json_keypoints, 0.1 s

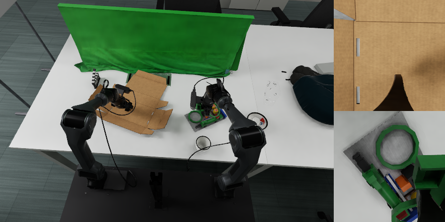R 376 -204 126, 25 0 -97, 97 -4 25, 18. L 392 245 43, 30 -9 -95, -30 -95 0, 60. Camera -167 -20 934, 52 2 -85, 7 -100 2
{"right": {"points": [345.8, -204.2, 241.8, 357.6, -203.3, 120.9, 394.2, -204.8, 130.4]}, "left": {"points": [356.2, 255.8, 156.8, 379.8, 206.8, 42.5, 403.8, 283.6, 42.9]}}

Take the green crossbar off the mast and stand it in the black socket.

{"right": {"points": [346.3, -215.8, 234.3, 366.8, -222.7, 115.7, 388.7, -218.6, 121.5]}, "left": {"points": [356.1, 255.7, 156.9, 379.8, 206.9, 42.6, 403.6, 283.2, 43.0]}}
